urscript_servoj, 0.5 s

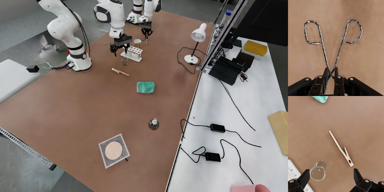R joints 7 -24 13 -160 8 136 44, 340 -412 170, 0 0 -100, -52 -86 0, 89. L joints -21 18 -29 -137 19 151 16, 317 144 53, 0 0 -100, -99 -17 0, 17. Camera 828 -1091 760, -20 55 -81, 90 44 7
servoj([0.1173, -0.4240, 0.2198, -2.7922, 0.1400, 2.3666, 0.7687]) # right
rq_move(0) # right
servoj([-0.3613, 0.3094, -0.5049, -2.3937, 0.3294, 2.6433, 0.2722]) # left
rq_move(207) # left

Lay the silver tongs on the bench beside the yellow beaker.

rq_move(1) # right
servoj([-0.4304, 0.3981, -0.4547, -2.3433, 0.4080, 2.6745, 0.1854]) # left
rq_move(255) # left
